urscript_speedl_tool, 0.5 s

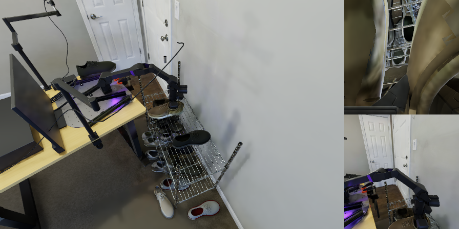R -1 966 946, -5 100 7, 13 8 -99, 7. Camera 818, 0 76 65, 100 0 0

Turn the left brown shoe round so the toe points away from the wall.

speedl(in_tool([0.001, 0.004, 0.056, 0.00, 0.00, 0.00]), a=5)
rq_move(255)
